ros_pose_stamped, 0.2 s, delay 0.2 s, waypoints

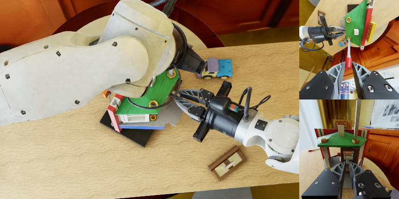R 366 -85 210, 58 77 -27, 80 -60 0, 6. L 402 -69 421, 39 -31 -87, 61 79 0, 16. Camera 110 14 1064, 29 -4 -96, -12 -99 0
right_pose: {position: {x: 0.3657, y: -0.0849, z: 0.2103}, orientation: {x: -0.713, y: -0.357, z: -0.539, w: 0.271}}
right_gripper: {position: 0.0059}
left_pose: {position: {x: 0.4017, y: -0.0686, z: 0.4215}, orientation: {x: 0.313, y: 0.915, z: -0.085, w: 0.241}}
left_gripper: {position: 0.0157}

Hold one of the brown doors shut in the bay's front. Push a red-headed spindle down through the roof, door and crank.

right_pose: {position: {x: 0.3712, y: -0.0759, z: 0.2103}, orientation: {x: -0.708, y: -0.362, z: -0.540, w: 0.275}}
right_gripper: {position: 0.0000}
left_pose: {position: {x: 0.4014, y: -0.0686, z: 0.4215}, orientation: {x: 0.314, y: 0.914, z: -0.087, w: 0.240}}
left_gripper: {position: 0.0000}
